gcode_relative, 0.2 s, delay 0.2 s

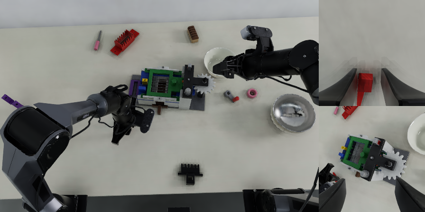R 339 -178 249, 39 53 -75, 23 -85 -48, 60. L 255 120 19, -2 0 -100, -94 35 2, 29. Camera -17 -1 830, 40 1 -92, -2 -100 -2

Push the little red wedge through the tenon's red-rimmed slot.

T1 G91 G1 X0.0 Y0.0 Z0.0 A0.0 B0.0 C0.0 S60.1
T2 G91 G1 X-1.6 Y-1.3 Z-0.8 A0.1 B0.1 C0.2 S24.8
